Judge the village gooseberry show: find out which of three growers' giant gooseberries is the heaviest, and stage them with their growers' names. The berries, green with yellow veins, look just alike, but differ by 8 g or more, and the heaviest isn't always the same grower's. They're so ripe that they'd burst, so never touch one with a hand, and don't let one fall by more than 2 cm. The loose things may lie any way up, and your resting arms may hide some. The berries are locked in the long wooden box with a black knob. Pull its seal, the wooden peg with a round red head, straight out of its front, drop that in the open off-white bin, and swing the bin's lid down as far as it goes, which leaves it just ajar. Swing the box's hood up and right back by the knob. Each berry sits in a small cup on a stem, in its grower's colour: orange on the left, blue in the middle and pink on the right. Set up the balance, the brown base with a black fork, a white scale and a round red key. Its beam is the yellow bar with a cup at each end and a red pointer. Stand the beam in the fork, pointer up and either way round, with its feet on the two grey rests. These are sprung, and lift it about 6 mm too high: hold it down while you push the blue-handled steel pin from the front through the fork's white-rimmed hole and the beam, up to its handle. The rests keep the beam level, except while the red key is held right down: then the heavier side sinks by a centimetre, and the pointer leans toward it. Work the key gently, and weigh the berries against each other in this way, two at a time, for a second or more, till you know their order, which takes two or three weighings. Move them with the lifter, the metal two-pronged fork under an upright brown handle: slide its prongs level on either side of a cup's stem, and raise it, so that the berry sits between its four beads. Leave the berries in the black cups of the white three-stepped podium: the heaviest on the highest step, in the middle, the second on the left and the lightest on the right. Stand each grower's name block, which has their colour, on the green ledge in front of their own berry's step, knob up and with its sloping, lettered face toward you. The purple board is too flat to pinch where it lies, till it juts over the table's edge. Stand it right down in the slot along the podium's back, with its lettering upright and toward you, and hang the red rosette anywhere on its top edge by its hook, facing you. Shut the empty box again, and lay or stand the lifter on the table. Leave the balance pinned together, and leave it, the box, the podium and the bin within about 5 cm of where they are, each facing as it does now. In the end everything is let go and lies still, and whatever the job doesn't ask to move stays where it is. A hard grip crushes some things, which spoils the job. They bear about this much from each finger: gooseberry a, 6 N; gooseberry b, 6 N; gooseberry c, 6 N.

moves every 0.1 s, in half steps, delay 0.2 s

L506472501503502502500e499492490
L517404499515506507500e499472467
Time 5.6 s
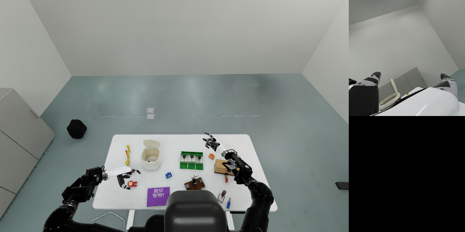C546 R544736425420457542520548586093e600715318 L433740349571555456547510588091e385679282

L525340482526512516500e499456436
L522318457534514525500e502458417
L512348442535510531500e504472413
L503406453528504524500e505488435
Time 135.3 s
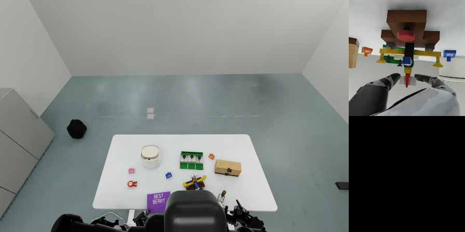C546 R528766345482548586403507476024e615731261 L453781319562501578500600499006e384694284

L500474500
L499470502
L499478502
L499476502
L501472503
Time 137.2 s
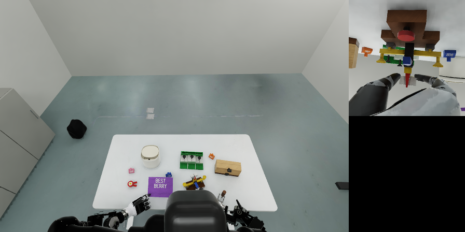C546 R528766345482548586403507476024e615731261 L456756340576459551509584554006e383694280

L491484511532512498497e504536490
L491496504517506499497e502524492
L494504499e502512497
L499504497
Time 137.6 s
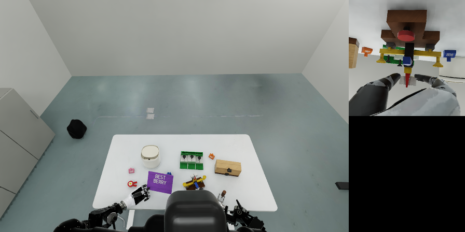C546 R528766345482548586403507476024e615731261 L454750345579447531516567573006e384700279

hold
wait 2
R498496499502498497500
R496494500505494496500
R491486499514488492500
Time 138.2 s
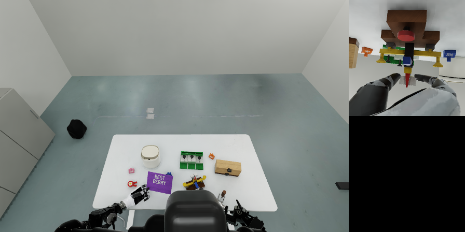C546 R528766345483548586403508476024e615731262 L454751344579447531516567573006e384701278

R488486500519484488500
R487486499521482485500
R486484501524480484500
R484484499527478483500
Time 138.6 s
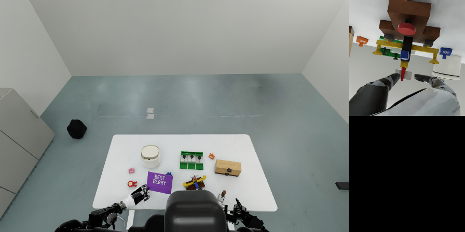C546 R526763345477538589407520468024e616730264 L454751344579447531516567573006e384701278

R486486501527478483500
R486490501525480482500
R486490501525480482500e512480538
R486488501524478484500e514476542
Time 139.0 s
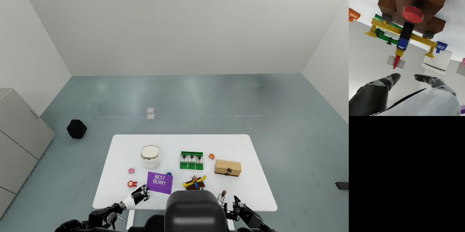C546 R522760345466524591417538459024e617729269 L454751344579447531516567573006e384701278

R489488503525478482500
R487490502525480482500
R486490501525480482500
R486490501525478482500e506478539
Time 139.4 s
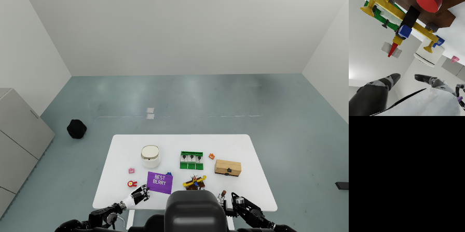C546 R519757344454512588429555455024e618725276 L454751344579447531516567573006e384701278

R486488503527478483500e508474545
R488488504528480482500
R486488503527480483500
R484488499527478483500
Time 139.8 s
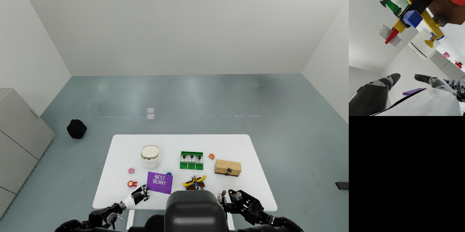C546 R516755344442503581444572458024e619722283 L454751344579447531516567573006e384701278

R485488502525478482500e500474542
R485488502524480484500e501470545
R485488505527480483500
R485490502527478483500
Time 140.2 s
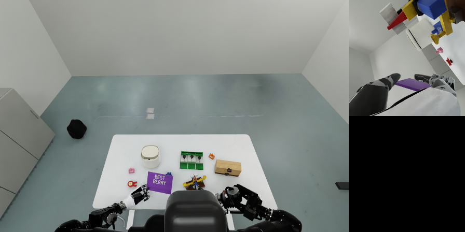C546 R512753343429496571460585465024e619719290 L454751344579447531516567573006e384701278

R485490502527478483500
R485490502527480483500e494468541
R483488501525480482500e492462544
R483486504528478482500
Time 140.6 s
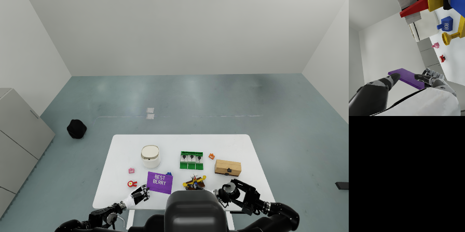C546 R510752343420493559474593475024e618715296 L454751344579447531516567573006e384701278

R481486500527476483500
R481488500526478485500
R483490501527480483500
R483490501525480482500e482452541
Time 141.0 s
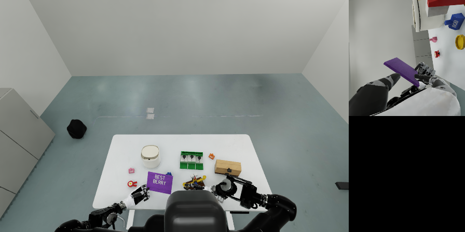C546 R506749343410494542490599493024e615708305 L454751344579447531516567573006e384701278

R480488497525478482500e479442541
R482486503529476483500
R481488500527476483500
R481490500526478485500
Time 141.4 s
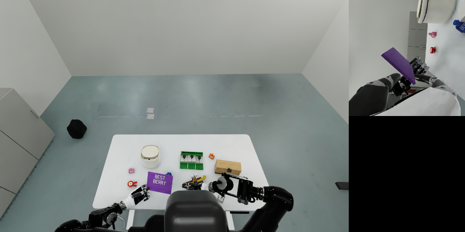C546 R503748343404499529502600509024e612701311 L454751344579447531516567573006e384701278

R481492500527480483500e471446532
R483492501525480482500e467436531
R481488500528476482500
R481490500527478483500
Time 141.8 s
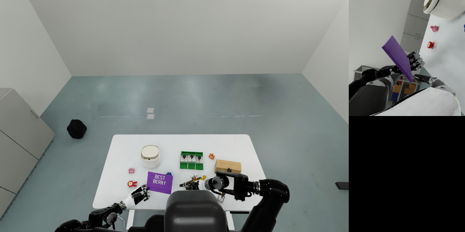C546 R500747343401508513512594531024e606692318 L454751344579447531516567573006e384701278

R481492500527478483500
R483494501527478483500e459440517
R483494501527478483500e454432514
R482492503527480483500
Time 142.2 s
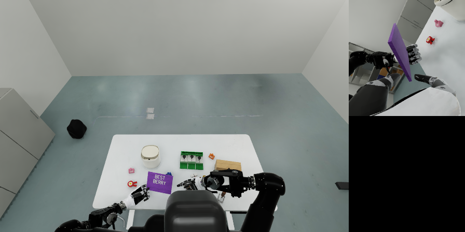C546 R497745343402517501516586548024e600684321 L454751344579447531516567573006e384701278

R483492501524480484500
R488496500516486489500
R488498500515488491500e462454500
R488502500517486487500e454446498
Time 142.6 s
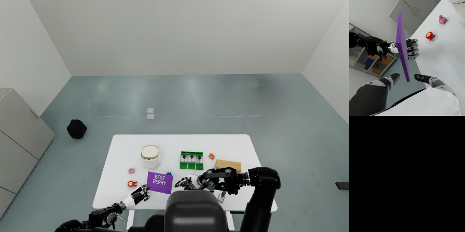C546 R493744343405529490516574565024e591673324 L454751344579447531516567573006e384701278

R489498503516486489500
R491500504511492493500
R496502502507496497500
Re490486496
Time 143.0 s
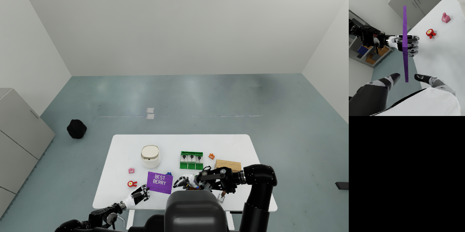C546 R492744343408537486516566573024e585667323 L454751344579447531516567573006e384701278

Re493488496
hold
hold
hold
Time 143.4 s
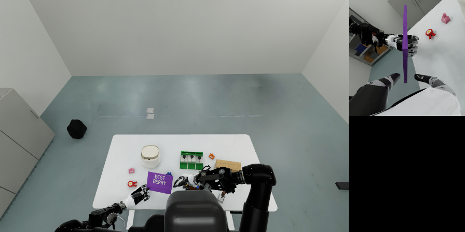C546 R491744344408537486515565574024e584665323 L454751344579447531516567573006e384701278

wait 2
R492504498
R483508497
R478510498
R479508499e472492504
R484506499e474488500
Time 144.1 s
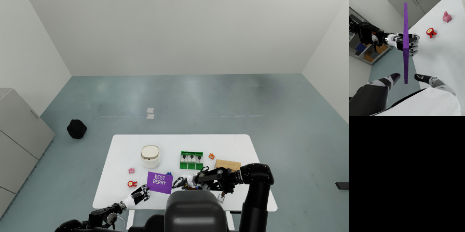C546 R489746342409538485515565574024e581665324 L454751344579447531516567573006e384701278

R486504503
R486504503
R487504502
R487504502
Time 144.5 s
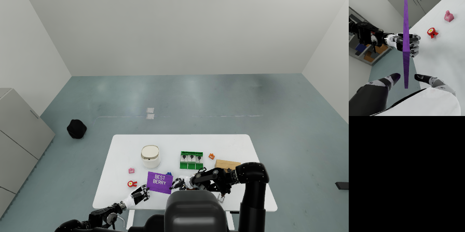C546 R486747342409538485515565574024e577665325 L454751344579447531516567573006e384701278

R492502502499500502475e485490498
R497498505499502502475e489488495
R500498507
R500498507
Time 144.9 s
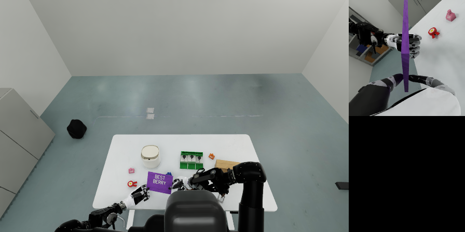C546 R484748341408537485514566574006e575664326 L454751344579447531516567573006e384701278

R500498507
R500498507
R500498507
R501498506
R501498506
R501498506
R501500506
R501500506
R501500503
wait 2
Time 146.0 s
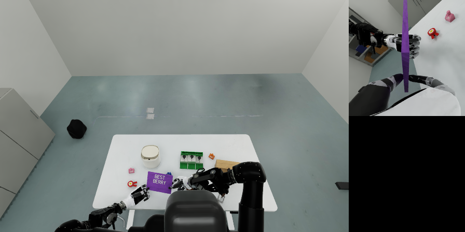C546 R484747342408537485515566574006e574664325 L454751345579447531516566573006e384701278

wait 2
L500500500500500500520
L500500500500500500520
L500500500500500500512
R498500492
R498500492
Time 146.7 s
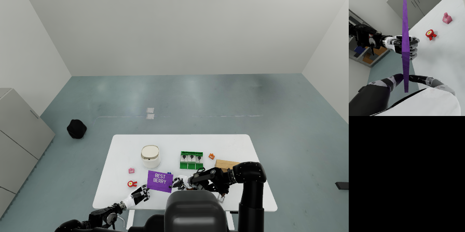C546 R485747343408537487516565574006e574664325 L454751344579447531516567573018e384701278

R499500494
R499500494
R498500496 L494502499
R499500497 L489506498
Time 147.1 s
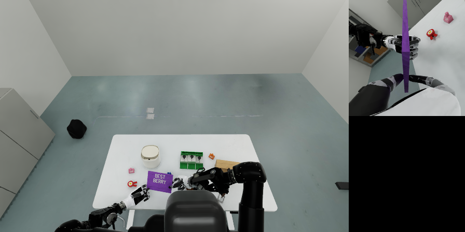C546 R484747343408537486515566574006e574664325 L454751344579447531516567573018e384701278

L489510495
L491508495
L491508495
L490508496
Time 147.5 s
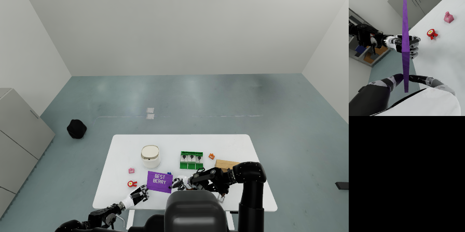C546 R484747342408537486515566574006e574664325 L452752344579447531516566573018e384701278

L492506498
L495506497e499510486
L495506497e501512484
L493516489
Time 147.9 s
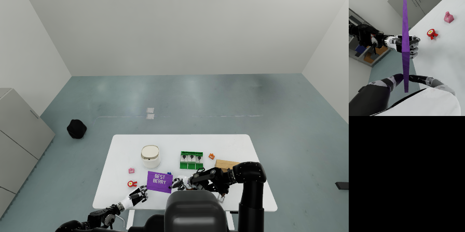C546 R484747342408537486515566574006e574664325 L451752344579446530516565574018e384702277

L493510493
L492506498
L494506499
L495506497
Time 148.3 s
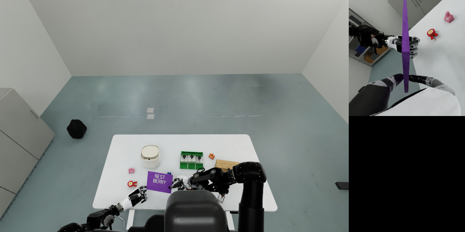C546 R484747342408537486515566574006e574664325 L449754343579447531516567573018e384703276

L493506496
L493506496
L495504497e501510487
L498502499e501510487
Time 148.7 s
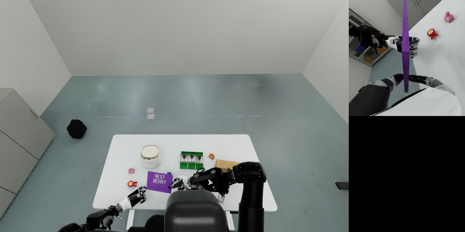C546 R484747342408537486515566574006e574664325 L448755342579447531516566573018e384704275

L498512492
L500506496
hold
hold
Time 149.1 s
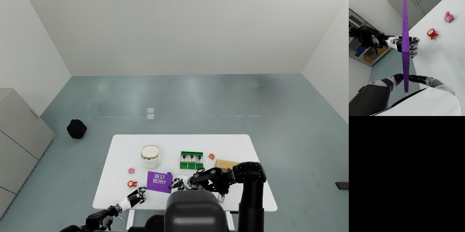C546 R484747342408537486515566574006e574664325 L448755342579447531516567573018e384705274

hold
hold
hold
R501500514504500500497e500502500
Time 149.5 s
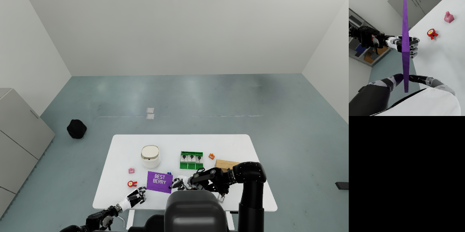C546 R484747342408537486515566574006e575664325 L448755342579447531516566573018e384705274

R502496558513504506497e505508503
R511494619524508510497e510518506
R533494668536512510497e517526510
R562498693544512506497e522532511
R593508696548508499497e524536510
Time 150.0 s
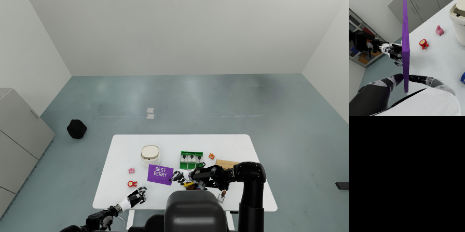C546 R486746363406534494514553584006e576667326 L448755342579447531516567573018e384705274

R624518684548506490497e524540510
R644530659545502481497e525540508
R652538626537496474497e525540506
R652544593529492468497e523536505
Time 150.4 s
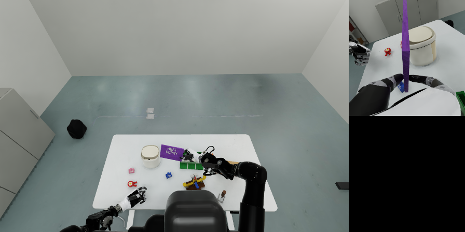C546 R509748399408539507516519597006e581674328 L448755342579447531516567573018e384705274

R636542565521492470497e520530503
R606532542513494475497e513524501
R566520522508496484497e509514501
R527506510503500495497e504506500
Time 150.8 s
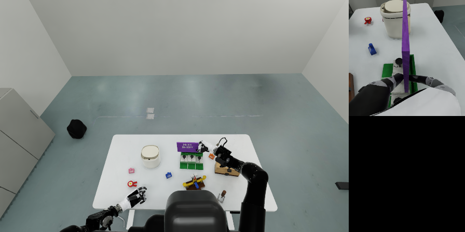C546 R535757413418557508511501599006e585680329 L448755342579447531516567573018e384705274

R507500504
R502498504
R501498506
R501498506
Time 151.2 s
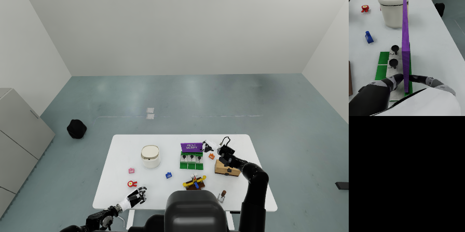C546 R539758414420559508510500599006e586681329 L448755342579447531516567573018e384705274

R501496503
hold
hold
hold
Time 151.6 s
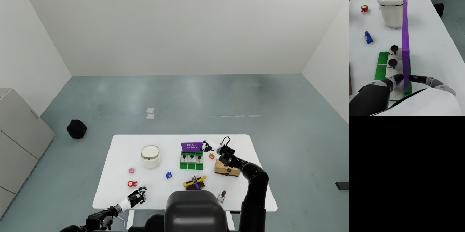C546 R539758414419559509511500599006e586681329 L448755342579447531516567573018e384705274

hold
R500502500
R500504500
R500510500
R499512502
R499514502
R499514502
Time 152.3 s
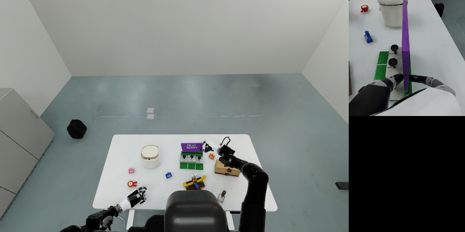C546 R539759414419558509511500599006e585682329 L448755342579447531516567573018e384705274

R501516503
R501516503
R499514502
R497514501
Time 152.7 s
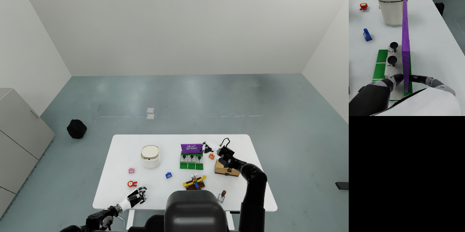C546 R539762414419558509511500599006e585684329 L448755342579447531516567573018e384705274

R494514501
R492512502
R492512502501498503497
R493512500501498506497
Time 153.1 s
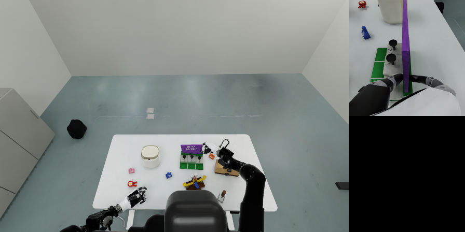C546 R538765414419558509511500599006e585687330 L448755342579447531516567573018e384705274

R496516500500500507497
R498516499501500510497
R498516499501498510497
R501516498499498509497
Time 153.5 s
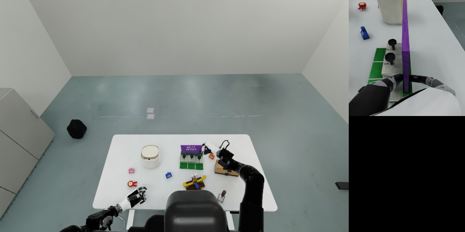C546 R538767415416554510511499599006e585690330 L448755342579447531516567573018e384705274

R499512497
R501512498500500504497
R501514498501500506497
R503512499
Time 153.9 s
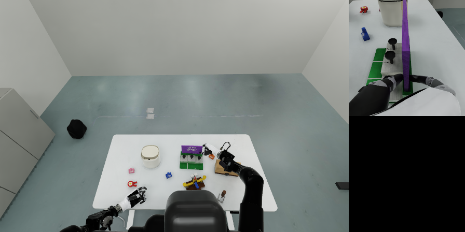C546 R538769414414550509511499599006e585694330 L448755342579447531516567573018e384705274

R503508499
R500504500
hold
hold
